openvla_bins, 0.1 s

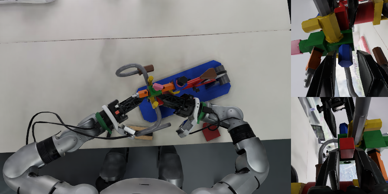R 42 3 694, -95 -29 -14, 21 -23 -95, 16. L -14 1 686, 83 -52 20, -24 -1 97, 23. Camera 862, -1 -15 -99

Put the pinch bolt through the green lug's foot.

128 128 128 128 128 128 0 128 128 127 116 132 124 71
